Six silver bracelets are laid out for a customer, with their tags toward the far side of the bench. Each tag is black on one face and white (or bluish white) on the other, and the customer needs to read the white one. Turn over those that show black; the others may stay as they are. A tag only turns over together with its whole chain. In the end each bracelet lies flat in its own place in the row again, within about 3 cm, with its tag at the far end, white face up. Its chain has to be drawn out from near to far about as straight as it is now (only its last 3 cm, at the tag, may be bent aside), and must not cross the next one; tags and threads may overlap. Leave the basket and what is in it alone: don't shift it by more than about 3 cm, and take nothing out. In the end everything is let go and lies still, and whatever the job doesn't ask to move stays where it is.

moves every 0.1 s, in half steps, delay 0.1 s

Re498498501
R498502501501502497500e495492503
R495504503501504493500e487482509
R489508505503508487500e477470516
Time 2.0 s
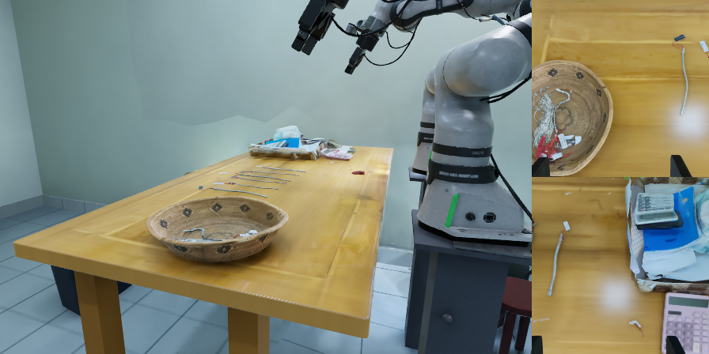C514 R587486617456588519538498593089e722437548 L516483449453586520537498593089e665439413

R483510506506512481500e464456522
R477510507509514478500e451442531
R469508509510516475500e438432538
R460508509512518471500e423422543
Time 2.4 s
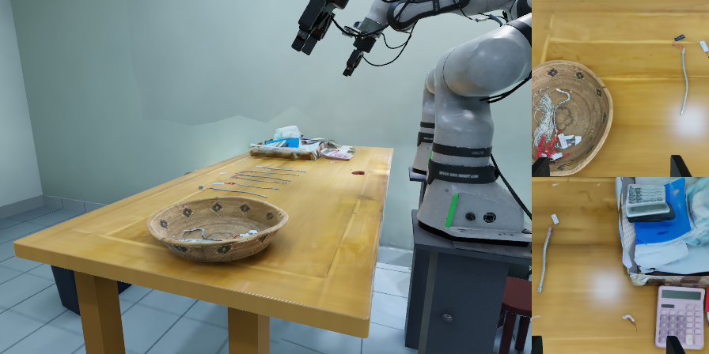C514 R585488617463590525542492591089e718433551 L516483449453586520537498593089e665439413

R451508509514520470500e410416548
R441510507518522469500e394412551
R430512504522522469500e380412551
R419516498526522471500e365416552
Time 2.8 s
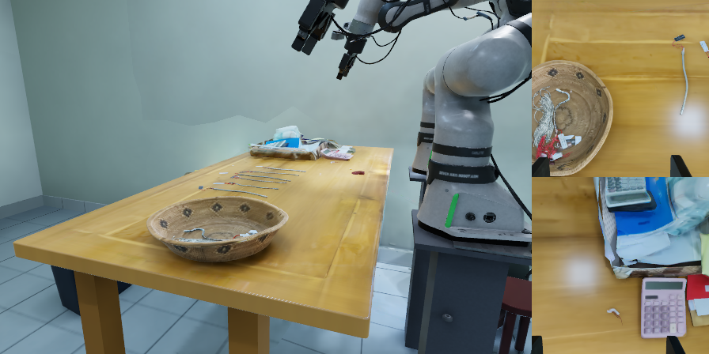C514 R579491617478591535548479585089e707424556 L516483449453586520537498593089e665439413

R404518492530520476500e353422551
R393522482534518478500e341430549
R380526471537516484500e331440542
R369532458538514490500e320452539
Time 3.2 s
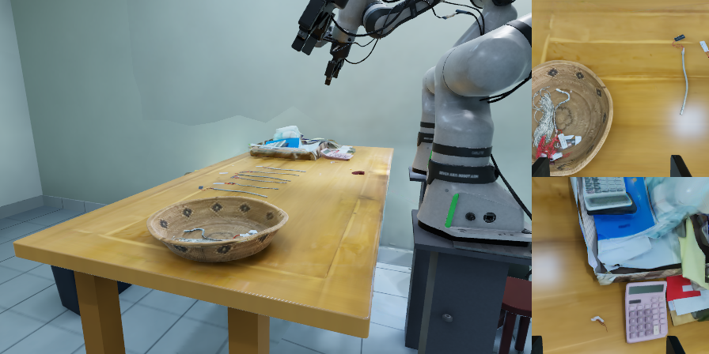C514 R564495613491584553551458575089e686414562 L516483449453586520537498593089e665439413

R359538443538512495500e312464532
R351548427538508501500e306478524
R345556410538504508500e302494517
R343566393534500514500e302510508
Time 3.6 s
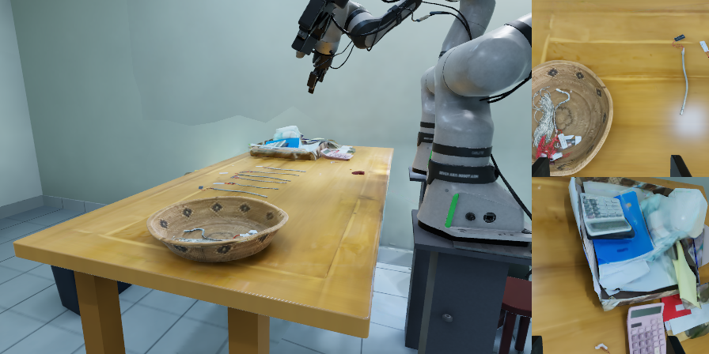C514 R545503601490573568553446565089e663410565 L516483449453586520537498593089e665439413

R345578374530498521500e305524500
R349586359526496525500e309540489
R357594344520494530500e316554481
R368604331515492535500e326566474
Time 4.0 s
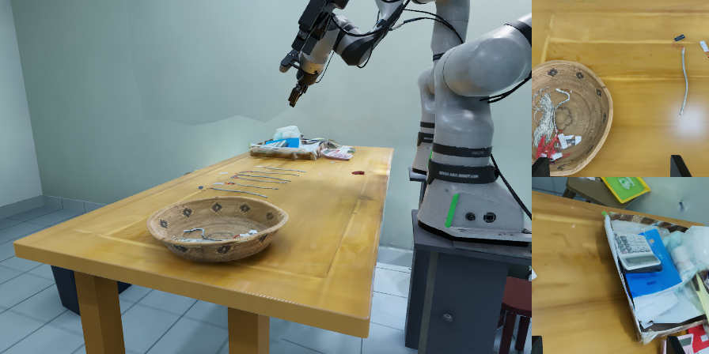C514 R527514582480563575556445562089e641413564 L516483449453586520537498593089e665439413

R382610322507490537500e335578466
R396614315502490539500e348588460
R410616312495490538500e361596456
R426616313490492538500e374602454
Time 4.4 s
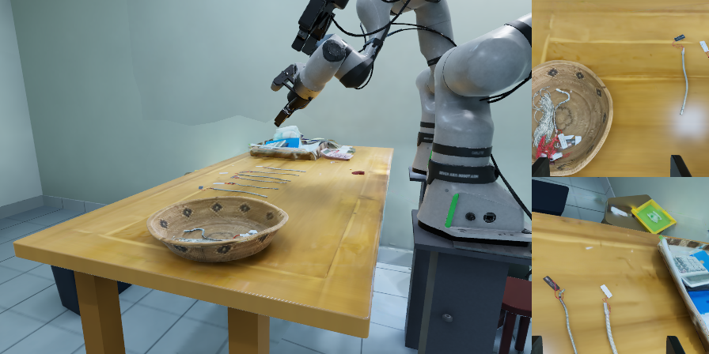C514 R513531554462556573560455566089e620423559 L516483449453586520537498593089e665439413

R441614317486494538500e386606452
R454612324482494536500e399608450
R467608333480496535500e412606450
R478602345478498531500e427604452
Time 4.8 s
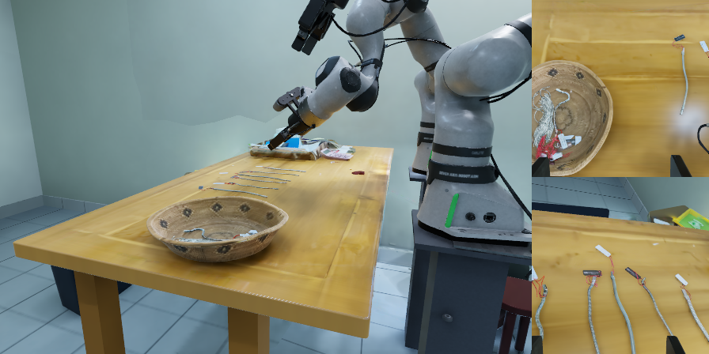C514 R508551523447555564562474574089e605438552 L516483449453586520537498593089e665439413

R487592359479500529500e439600455
R493582374478502527500e450592458
R496572390479504522500e459584463
R496560408480504519500e468574467
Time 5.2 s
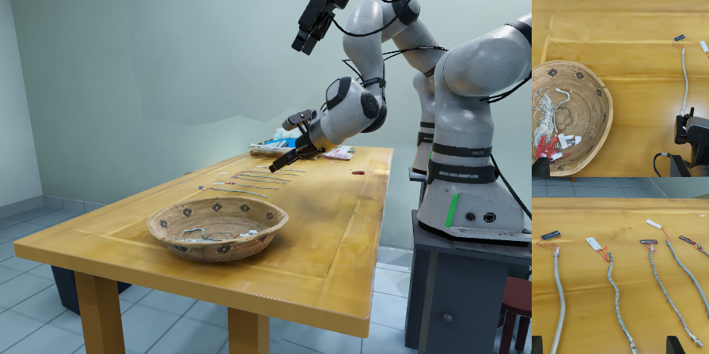C514 R509563506440555558563488577089e598449547 L516483449453586520537498593089e665439413

R496548426484504517500e475562472
R495534445488504515500e480550479
R493520463492504511500e487536484
R492508479496504506500e493522490
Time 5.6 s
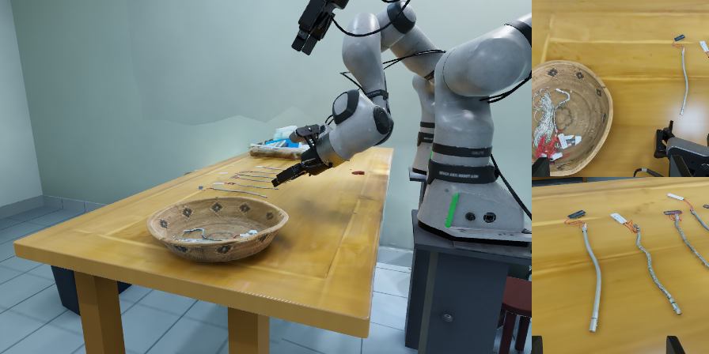C514 R510570496437556554564498577089e595456543 L516483449453586520537498593089e665439413

R490498489498504505500
R491492496
R492492497
R494492496
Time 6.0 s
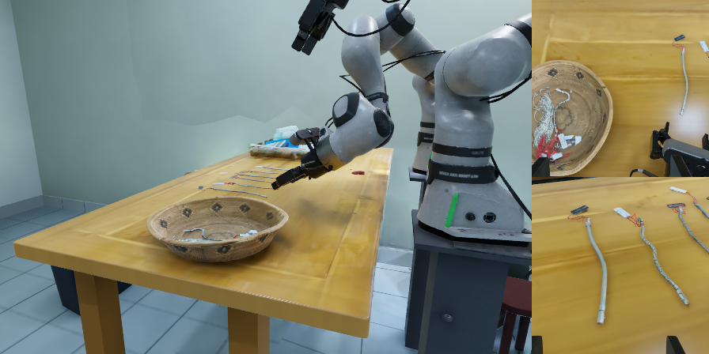C514 R510571495437556554564499576089e595457543 L516483449453586520537498593089e665439413

R494492496
R496494496
R496498497
hold
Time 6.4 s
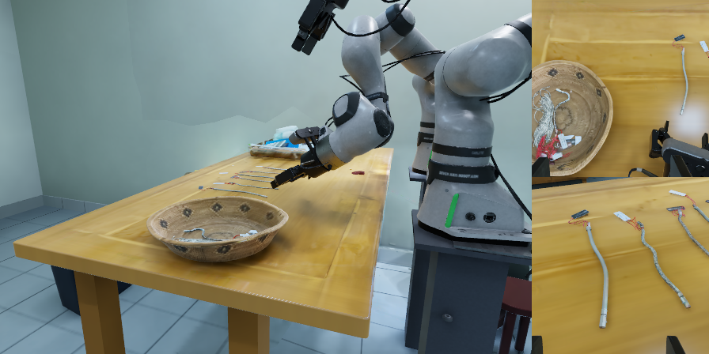C514 R509570495437555554565500576089e595458542 L516483449453586520537498593089e665439413

hold
hold
hold
hold
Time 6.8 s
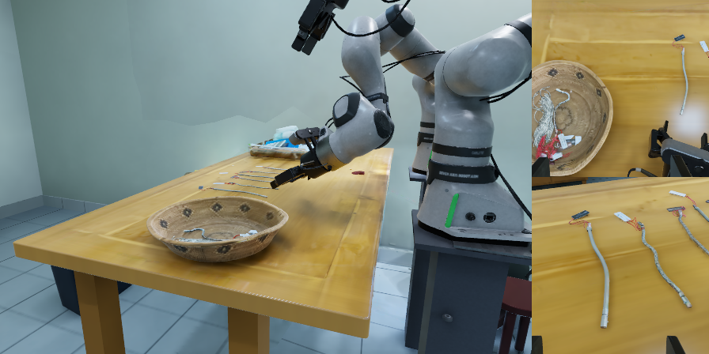C514 R509570495437555555565500576089e594458542 L516483449453586520537498593089e665439413

hold
R484508513500500500460
R465518524500500500460
R449528537500500500460
R438538542499500498460
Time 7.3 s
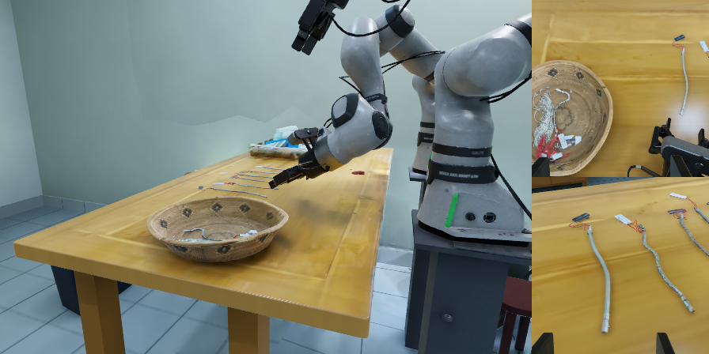C514 R506571497436553556566500575067e594460543 L516483449453586520537498593089e665439413

R453536531498498496460
R456538524497498495467
R462534517499496494477
R469528509499496494486
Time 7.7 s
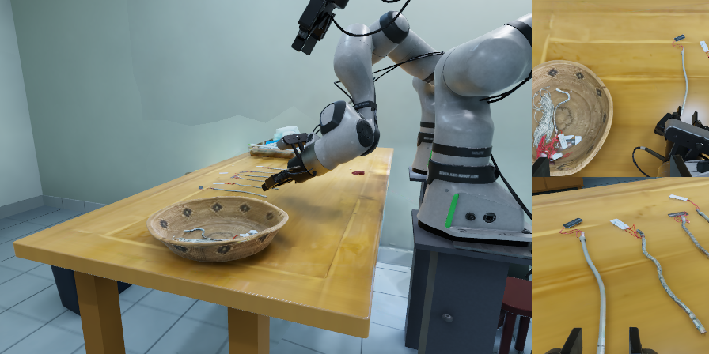C514 R499575503437553557567501574027e592464544 L516483449453586520537498593089e665439413

R474528506499494494495
R479530504499494494500
R485532501499494494500
R488532499499494494500
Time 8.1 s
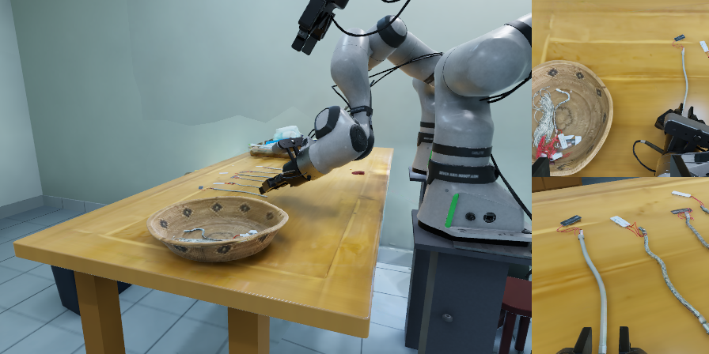C514 R498578504437553557568501574024e591466544 L516483449453586520537498593089e665439413

R489524496499494494500
R491522496499494494500
R491522496500494496500
R493524495500494496500
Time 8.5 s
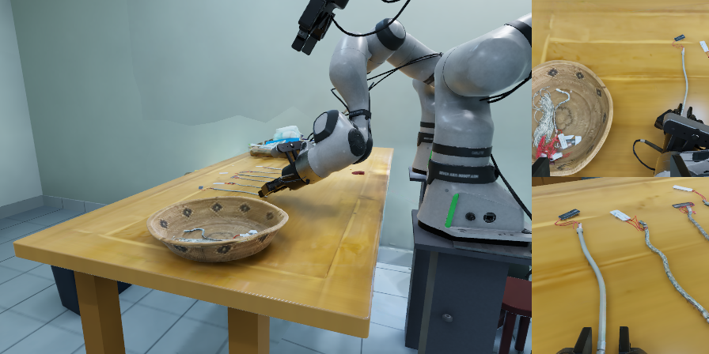C514 R497580504437553557567501574024e590468544 L516483449453586520537498593089e665439413

R493530495499494494500
R494536496499494494500
R496536496499494494500
R496536497499496494500
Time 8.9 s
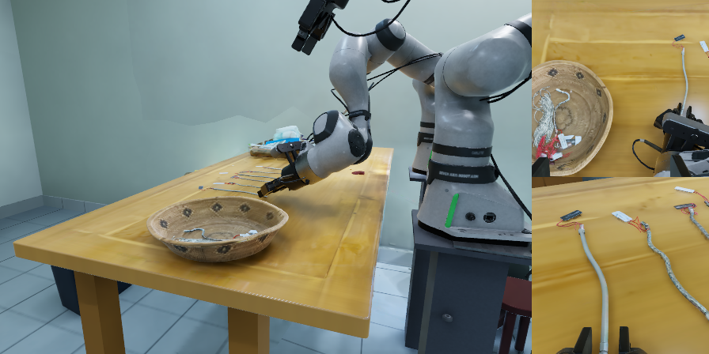C514 R497580504436552557567501574024e590468544 L516483449453586520537498593089e665439413

R496536497499496494500
R498536496498496492500
R499536498498496492500
R499536498498496492500
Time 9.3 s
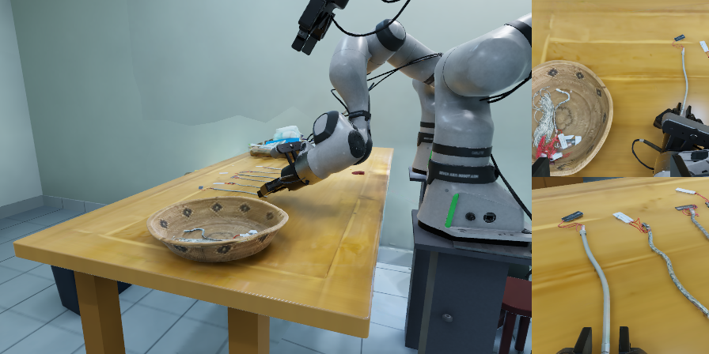C514 R496580504436552557567501574024e590469543 L516483449453586520537498593089e665439413

R499536498498496492500
R499536498498496492500
R499536498498496492476
R499536498498496492476
R499538498498496492478
R500538496498496492488
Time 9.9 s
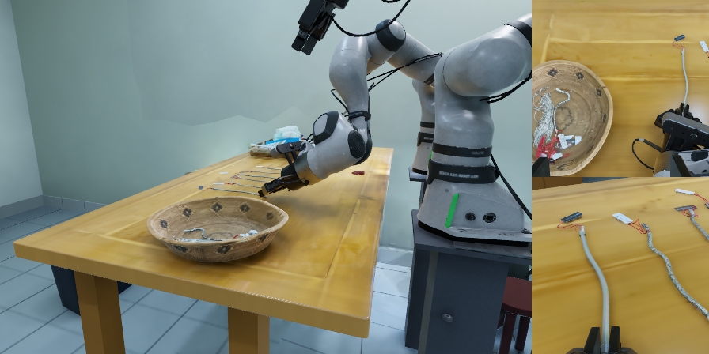C514 R496580504436551557567501574005e590469543 L516483449453586520537498593089e665439413

R500538496496494493500
R500538496496494493500
R500538496496494493500
R502538495496496491496
R502538495496496491496
R502538495496496491496
R502538495496496491496
R502538495496496491496
R486492503499492489496
R472446512503490487496
R445402521524468468496
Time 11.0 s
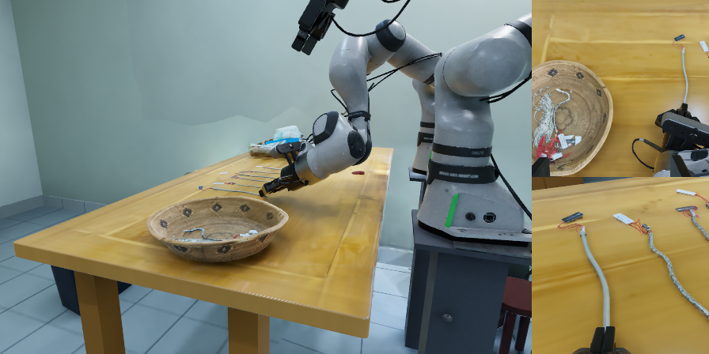C514 R494578504436551557565498576005e590467545 L516483449453586520537498593089e665439413

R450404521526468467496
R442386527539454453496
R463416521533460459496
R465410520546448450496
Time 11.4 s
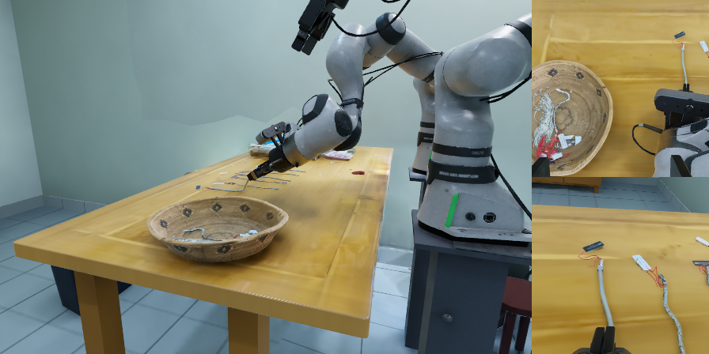C514 R485564507434552555551477583005e591461548 L516483449453586520537498593089e665439413

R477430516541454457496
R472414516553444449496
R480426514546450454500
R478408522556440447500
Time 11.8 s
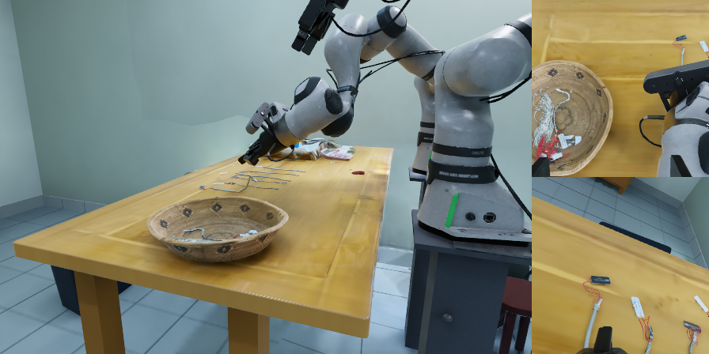C514 R479552509432552552524448582000e593456551 L516483449453586520537498593089e665439413

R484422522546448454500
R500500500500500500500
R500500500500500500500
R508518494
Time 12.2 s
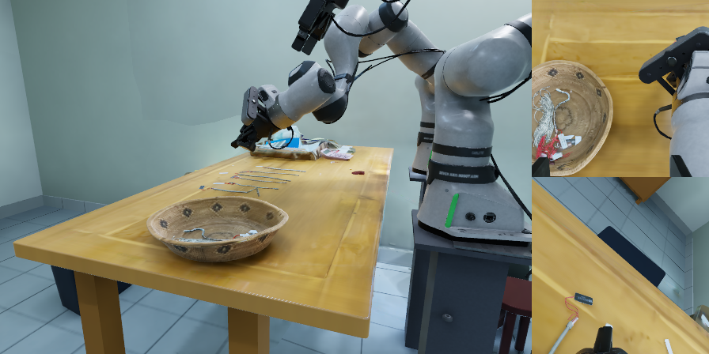C514 R475544510431552550507436577000e594452553 L516483449453586520537498593089e665439413

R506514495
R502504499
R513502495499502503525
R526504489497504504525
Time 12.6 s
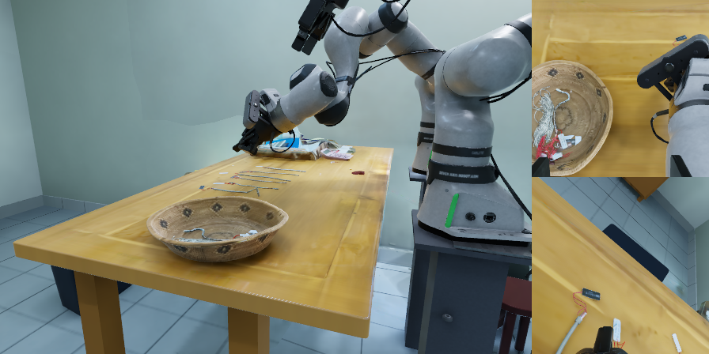C514 R476546510432553550507436577002e594453552 L516483449453586520537498593089e665439413

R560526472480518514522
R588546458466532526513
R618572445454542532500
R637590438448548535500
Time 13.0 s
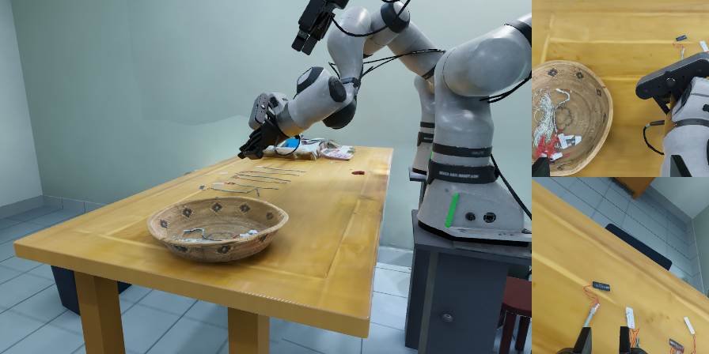C514 R485551504432552551523449583025e595454549 L516483449453586520537498593089e665439413

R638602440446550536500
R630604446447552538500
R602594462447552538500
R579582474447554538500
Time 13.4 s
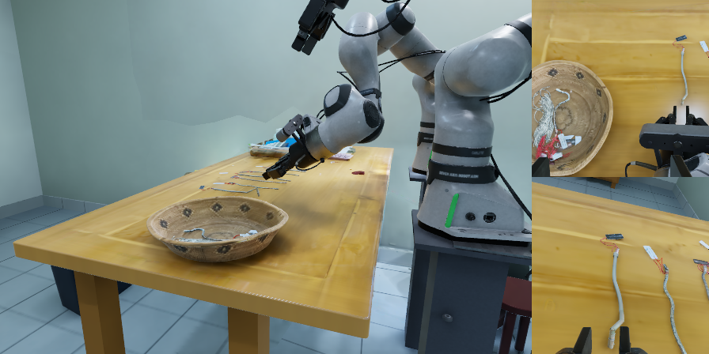C514 R504566493434553553551480584025e595458542 L516483449453586520537498593089e665439413

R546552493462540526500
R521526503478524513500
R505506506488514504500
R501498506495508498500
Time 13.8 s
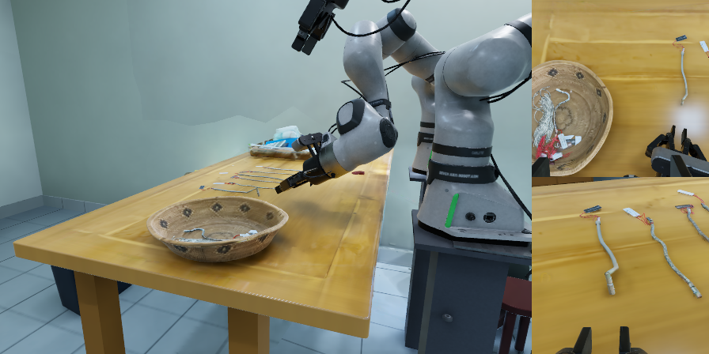C514 R509573491435553555564499577025e594462539 L516483449453586520537498593089e665439413

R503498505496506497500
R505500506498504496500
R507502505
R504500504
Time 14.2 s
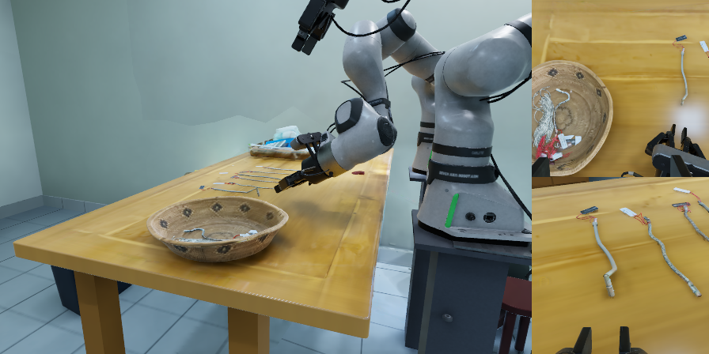C514 R509573492436554555566500575025e594462539 L516483449453586520537498593089e665439413

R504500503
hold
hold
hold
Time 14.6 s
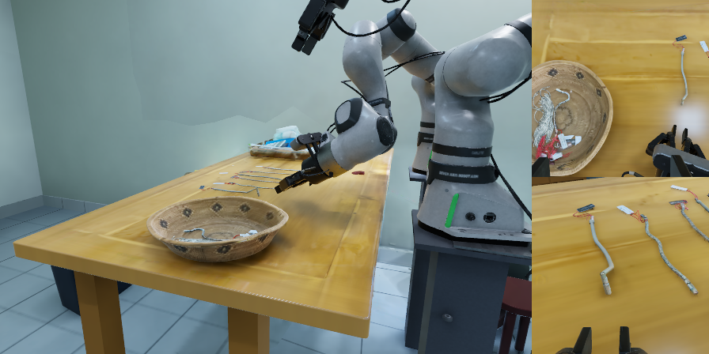C514 R510573492437554556566500575025e594462539 L516483449453586520537498593089e665439413

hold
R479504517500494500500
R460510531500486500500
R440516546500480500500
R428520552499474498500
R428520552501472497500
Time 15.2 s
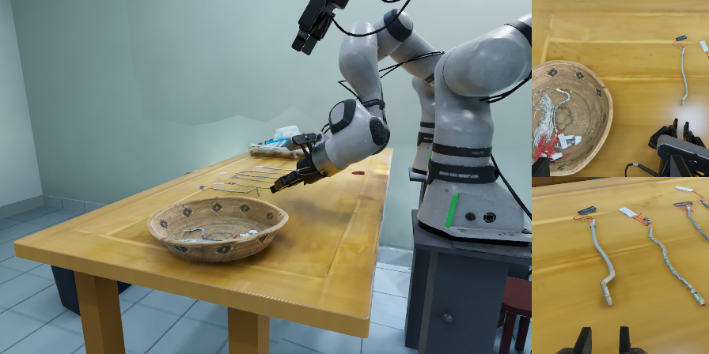C514 R503575497435555553563501577025e593462543 L516483449453586520537498593089e665439413

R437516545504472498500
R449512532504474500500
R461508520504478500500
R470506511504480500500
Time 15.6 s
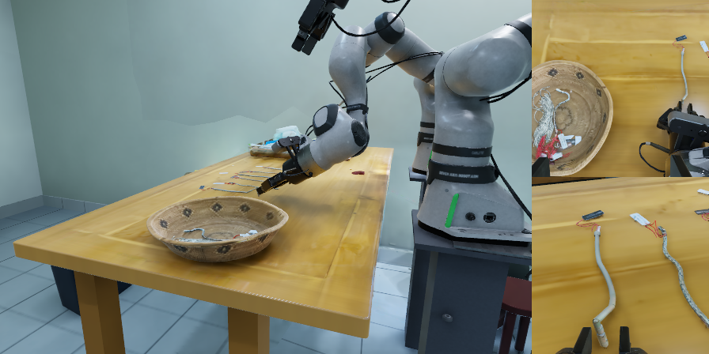C514 R495578505431555547557501582025e591462549 L516483449453586520537498593089e665439413

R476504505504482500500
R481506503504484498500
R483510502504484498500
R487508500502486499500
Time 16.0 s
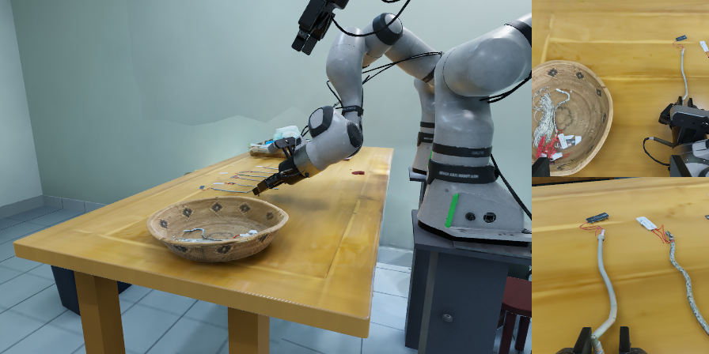C514 R492579506430555545554501584025e590462550 L516483449453586520537498593089e665439413

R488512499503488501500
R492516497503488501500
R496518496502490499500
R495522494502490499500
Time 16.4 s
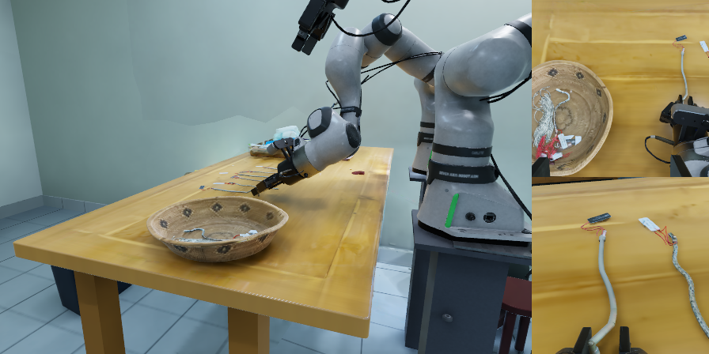C514 R491580507429555544553501585025e590462551 L516483449453586520537498593089e665439413

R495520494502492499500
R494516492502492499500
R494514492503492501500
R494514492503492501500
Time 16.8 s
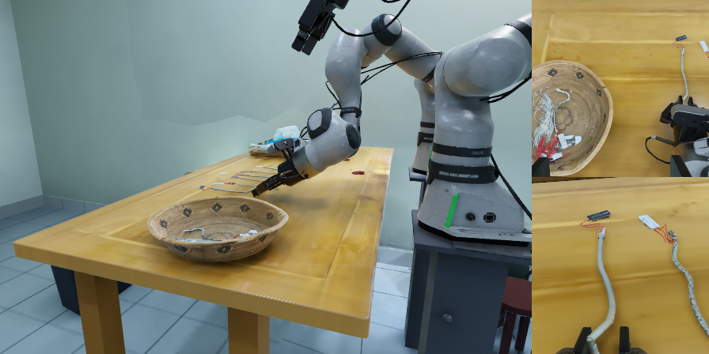C514 R492580507429555544553500585025e590463551 L516483449453586520537498593089e665439413

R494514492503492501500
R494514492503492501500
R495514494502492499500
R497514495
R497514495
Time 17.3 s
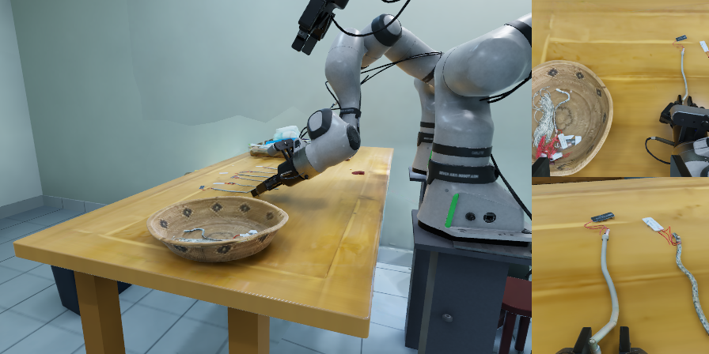C514 R491580507428554543551500586025e590463551 L516483449453586520537498593089e665439413

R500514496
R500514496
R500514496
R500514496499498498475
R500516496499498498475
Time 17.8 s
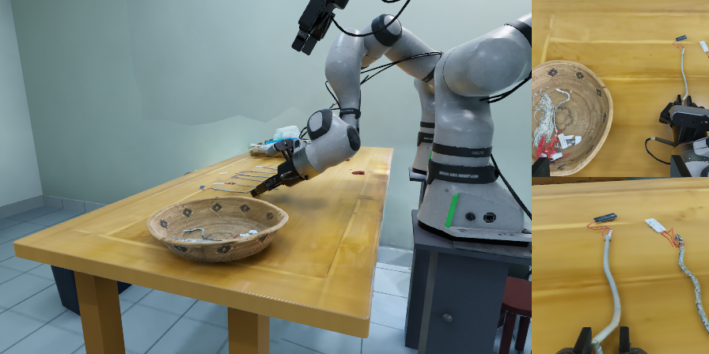C514 R491580506427554542550500587017e590463551 L516483449453586520537498593089e665439413

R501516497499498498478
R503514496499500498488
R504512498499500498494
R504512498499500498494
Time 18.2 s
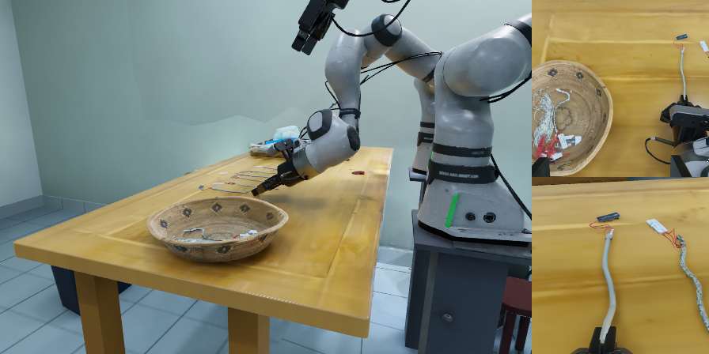C514 R490580506427554542550500587006e590463551 L516483449453586520537498593089e665439413

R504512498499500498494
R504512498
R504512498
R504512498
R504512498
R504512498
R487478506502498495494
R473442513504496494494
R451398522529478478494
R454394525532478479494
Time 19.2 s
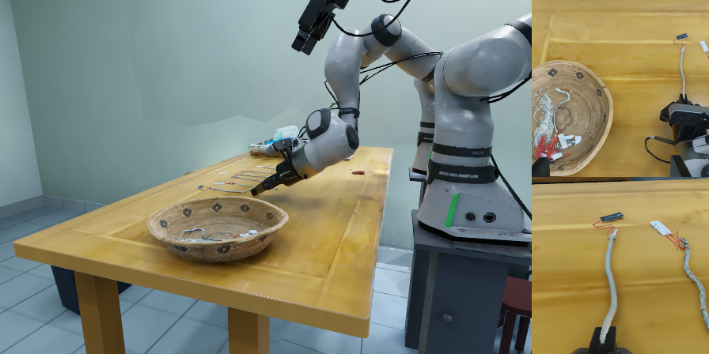C514 R488578507427555541546495589006e590461552 L516483449453586520537498593089e665439413

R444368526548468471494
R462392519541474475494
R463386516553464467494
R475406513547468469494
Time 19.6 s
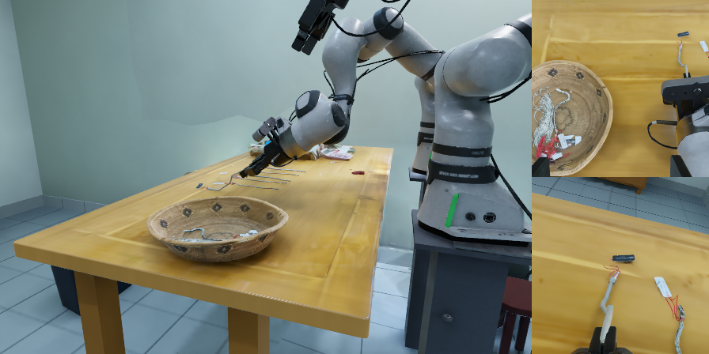C514 R479561510427554542526465590006e592455554 L516483449453586520537498593089e665439413

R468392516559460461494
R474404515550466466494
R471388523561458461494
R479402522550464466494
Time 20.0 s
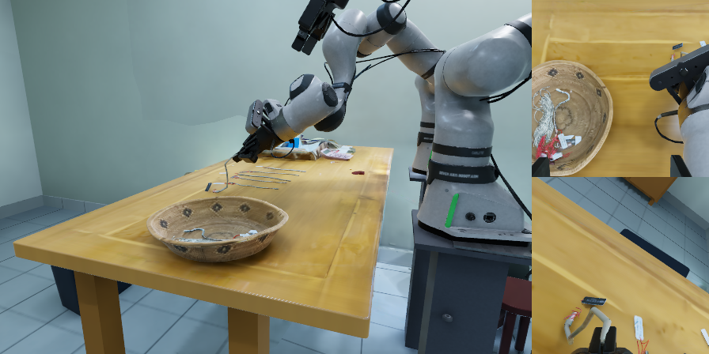C514 R474551512428555543504441581006e594451555 L516483449453586520537498593089e665439413

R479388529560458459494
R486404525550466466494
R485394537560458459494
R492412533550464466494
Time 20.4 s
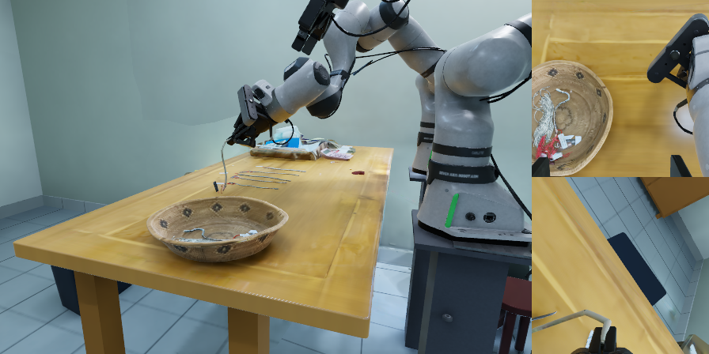C514 R470538515429555544477423559006e597447557 L516483449453586520537498593089e665439413

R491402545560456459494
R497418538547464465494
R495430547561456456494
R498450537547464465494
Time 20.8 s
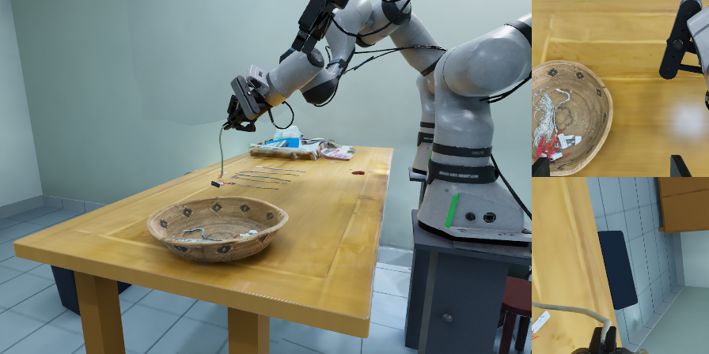C514 R467527522430555545449417523006e599443560 L516483449453586520537498593089e665439413

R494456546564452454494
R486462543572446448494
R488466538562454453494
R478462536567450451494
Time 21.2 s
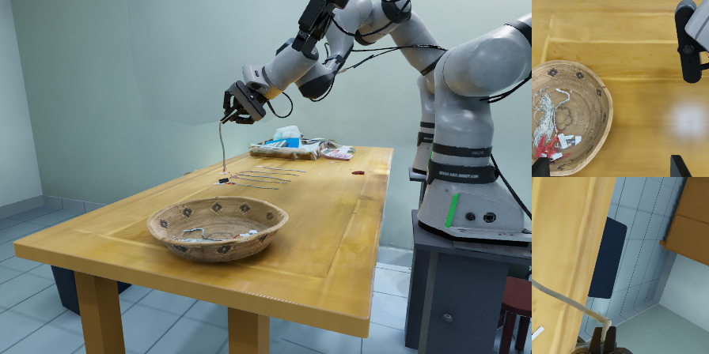C514 R465524527431556547432428486006e599442562 L516483449453586520537498593089e665439413

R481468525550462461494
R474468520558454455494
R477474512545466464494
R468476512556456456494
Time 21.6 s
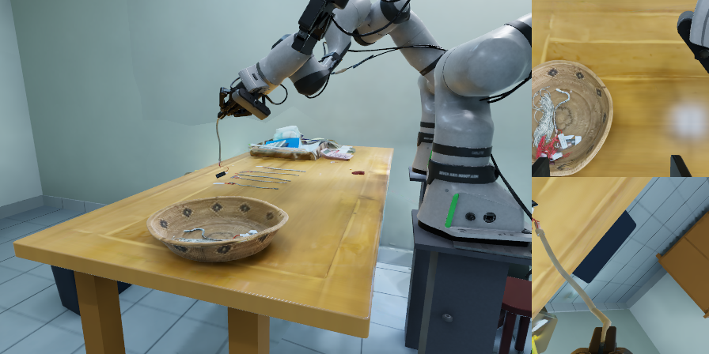C514 R461521530432556548427455448006e599443563 L516483449453586520537498593089e665439413

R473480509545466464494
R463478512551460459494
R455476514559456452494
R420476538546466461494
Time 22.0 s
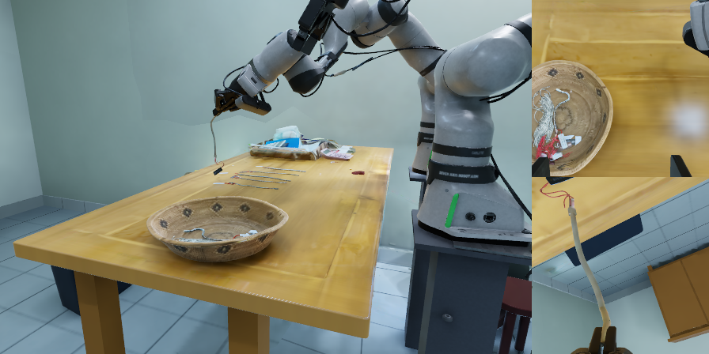C514 R457519532432556548435484426006e597446563 L516483449453586520537498593089e665439413

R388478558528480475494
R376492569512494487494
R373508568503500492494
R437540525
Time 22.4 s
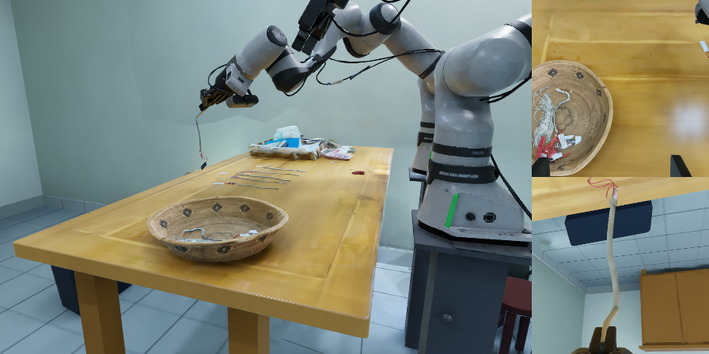C514 R442516542433556549441501419006e592454563 L516483449453586520537498593089e665439413

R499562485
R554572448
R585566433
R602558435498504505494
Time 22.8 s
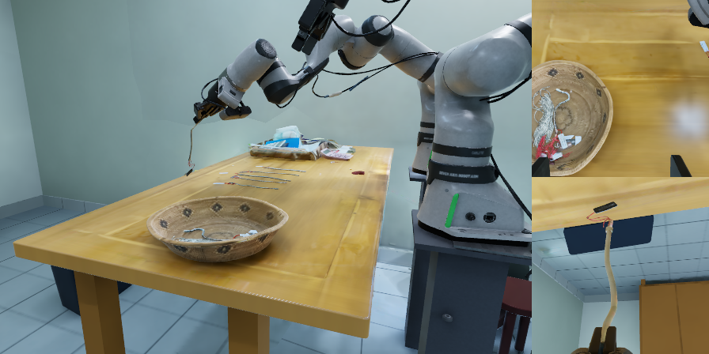C514 R444530537435559547442502418006e589461562 L516483449453586520537498593089e665439413

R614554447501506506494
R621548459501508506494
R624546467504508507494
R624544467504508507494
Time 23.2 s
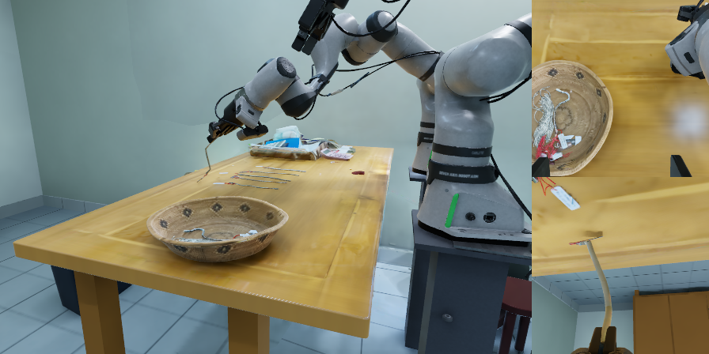C514 R458544525435560545443501418006e590457559 L516483449453586520537498593089e665439413

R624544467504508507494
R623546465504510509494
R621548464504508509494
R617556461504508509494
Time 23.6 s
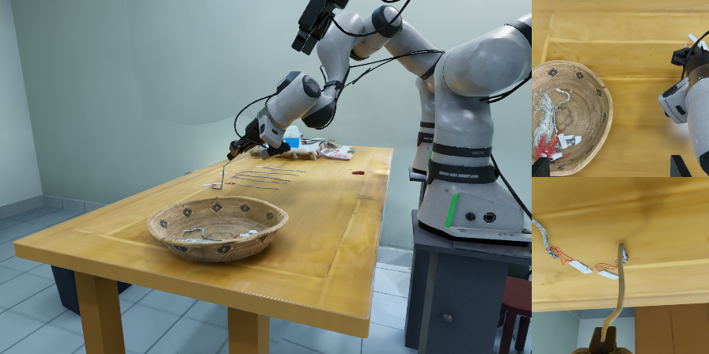C514 R475557517435561546443502418006e592455556 L516483449453586520537498593089e665439413

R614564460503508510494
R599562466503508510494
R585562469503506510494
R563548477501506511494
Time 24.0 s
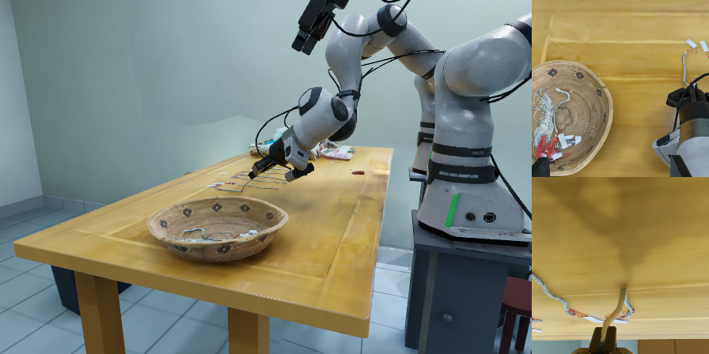C514 R491571509436560547443502418006e593455551 L516483449453586520537498593089e665439413

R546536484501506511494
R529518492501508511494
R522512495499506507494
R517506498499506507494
